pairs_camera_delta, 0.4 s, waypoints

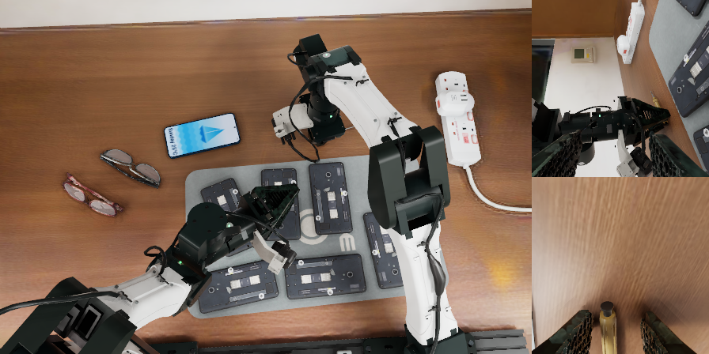R 111 -95 964, 1 35 94, -28 -90 33, 32. L 42 38 783, 81 -43 39, -18 45 88, 44. Camera 886, -1 -34 -94

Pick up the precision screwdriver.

R: position x=+3 y=+1 z=-5 rotation rx=-0.5 ry=+0.4 rz=+0.5 grip=-32 | L: position x=+0 y=+0 z=+0 rotation rx=+0.0 ry=+0.0 rz=-0.1 grip=-1
